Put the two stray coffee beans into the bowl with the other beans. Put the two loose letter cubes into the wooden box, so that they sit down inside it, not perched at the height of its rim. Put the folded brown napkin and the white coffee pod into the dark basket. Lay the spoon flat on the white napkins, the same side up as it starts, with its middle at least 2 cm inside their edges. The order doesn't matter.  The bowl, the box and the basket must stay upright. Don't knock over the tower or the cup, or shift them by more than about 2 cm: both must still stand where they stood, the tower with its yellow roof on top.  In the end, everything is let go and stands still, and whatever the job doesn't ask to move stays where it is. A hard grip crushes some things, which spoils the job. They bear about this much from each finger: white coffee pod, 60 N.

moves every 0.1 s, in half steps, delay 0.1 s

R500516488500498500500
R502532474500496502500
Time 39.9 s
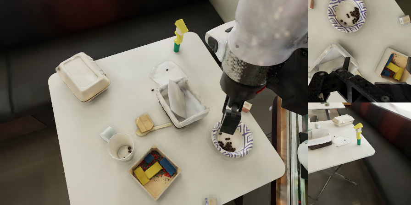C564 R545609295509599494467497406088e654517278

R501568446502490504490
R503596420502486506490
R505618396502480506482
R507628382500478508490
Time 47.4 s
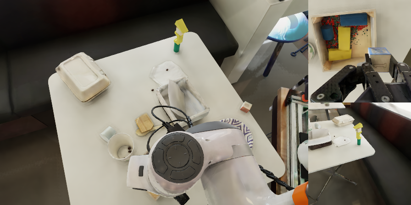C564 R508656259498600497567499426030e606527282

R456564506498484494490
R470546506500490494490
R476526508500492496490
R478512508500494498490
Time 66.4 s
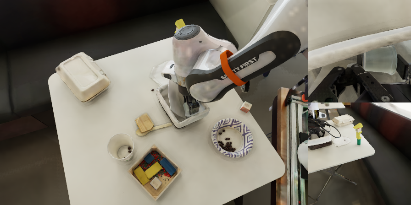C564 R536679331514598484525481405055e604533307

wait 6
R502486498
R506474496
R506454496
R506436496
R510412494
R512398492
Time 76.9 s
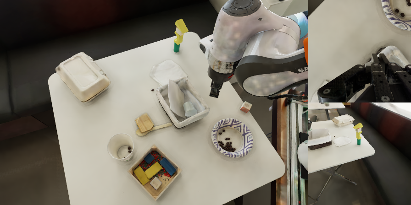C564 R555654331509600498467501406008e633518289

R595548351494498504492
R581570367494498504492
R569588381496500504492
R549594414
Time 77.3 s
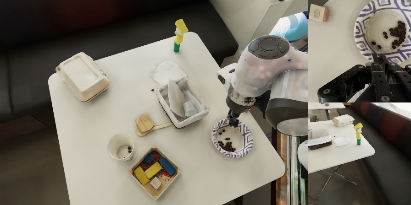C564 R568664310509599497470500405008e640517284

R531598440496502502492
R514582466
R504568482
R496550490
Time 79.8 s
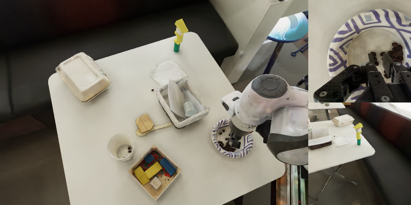C564 R573682301508600495470498405020e625520288

R510428516500506498506
R531410554500516498521
R551402589502522498516
R573410623504528498527
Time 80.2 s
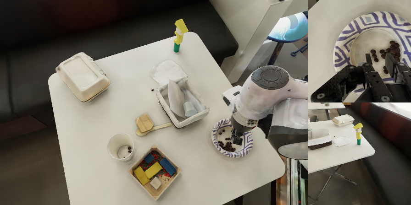C564 R574675303510599493466497406033e632518286

R587422641506530498518
R591442639506526496513
R589460627506522494508
R575492597506516494500
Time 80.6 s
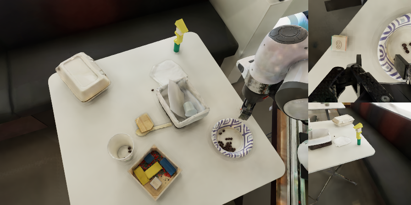C564 R584665323510599492452497412056e645516283

R559518573504510496500
R538532544504504496500
R524540526
R514534518504498496500
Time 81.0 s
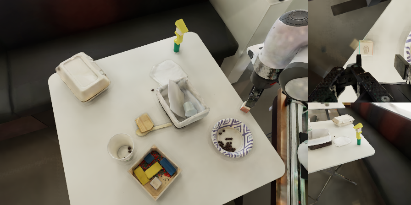C564 R591666333510599491446498416056e646516285

R512522514504498496500
R508512514506498498500
R506504516506498500500
R504502516506498500500
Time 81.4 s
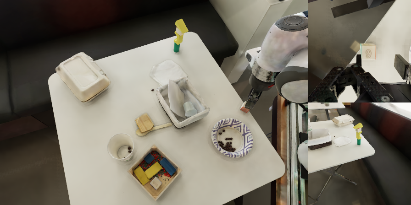C564 R592669333511599491446498416056e643517288

R506500516506498500500
R506502514
R506502508
R504502504
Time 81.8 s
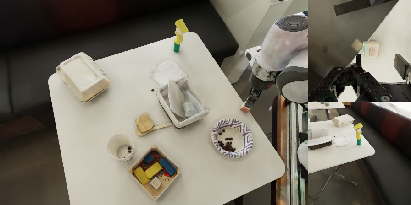C564 R593669334511599493448500415056e643517288

hold
hold
hold
R502500496
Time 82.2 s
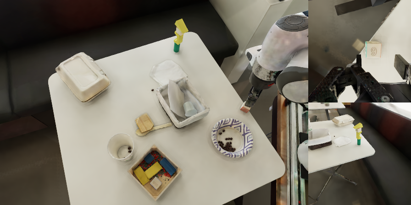C564 R593669335511599494447500415056e643517288

hold
hold
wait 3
R498516500
R498532502
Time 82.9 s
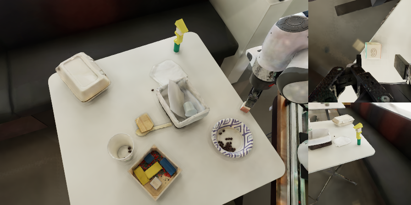C564 R593670335511599494447501415056e642517288

R500550502
R504564500
R506564498
R504558498
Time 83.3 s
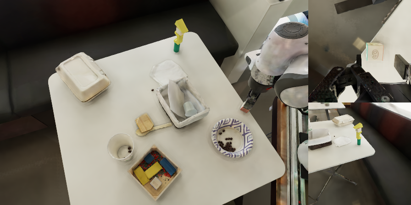C564 R593675335510599495447501415056e638517292

R506546496
R504534496
R502522498
R498512498
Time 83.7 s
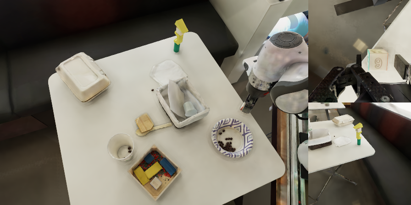C564 R595681334511599494447501415056e631519297

R498506500
R496504500
R496504500498500500460
R496504500498500500460
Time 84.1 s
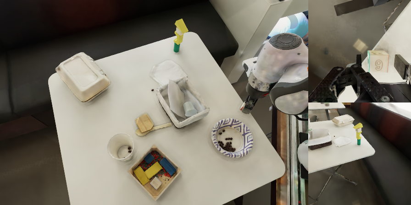C564 R595682334511599494447501415055e630519297

R496504500498500500460
R496502500498500500460
R496502502498498500466
R496502502498498500471
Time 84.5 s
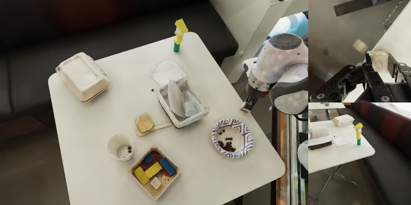C564 R595682334511599494446501416029e630520298

R496502502498496500471
R498502502498496500471
hold
hold
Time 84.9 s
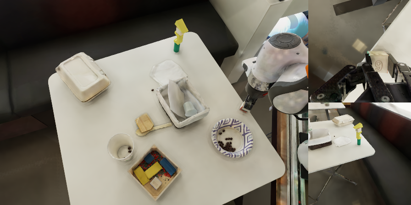C564 R595682334511599494447500415029e630520298

hold
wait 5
R500490500
R498480500
R494458500
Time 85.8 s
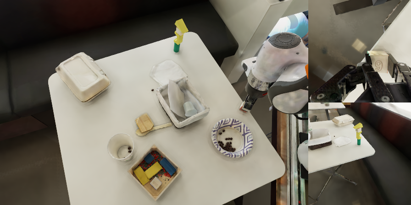C564 R594682334511599494448500415029e630520297

R492438498500502498490
R464416476502504500490
R440400455502506502490
R409406425504510504490
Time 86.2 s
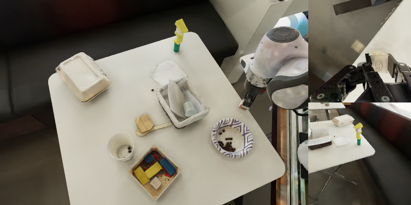C564 R591677334512599493448500414029e633518294

R389416403504512504490
R383436391504514504490
R383450389502514502490
R385460391502516500490
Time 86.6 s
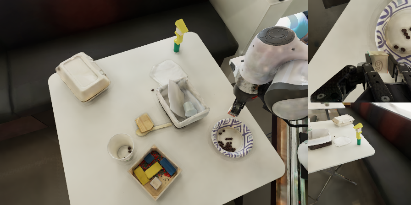C564 R573666321508599494446499416029e639517286

R383468395502518500490
R381474397502518500490
R379480397502518500490
R379486395500518498490
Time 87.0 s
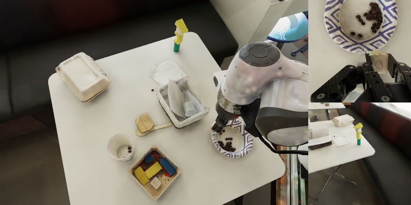C564 R554661304504600494442498418029e635517284

R377488395500518498490
R375490395500518498490
R375492397500518498490
R375496399502516498490
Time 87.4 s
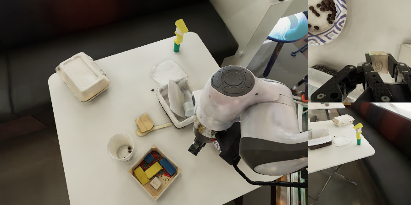C564 R535659286501600493438496422029e625520284

R375500403504514496490
R385516415506512496490
R395530427506512496490
R428554457506510496490
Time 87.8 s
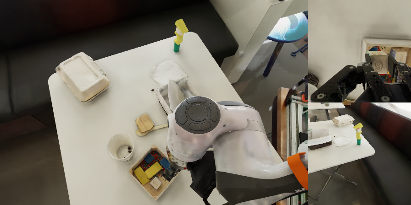C564 R517660269500600492435494425029e612525284

R456570482506508496490
R476562504506506498490
R484548514506506500490
R486522516506506502490
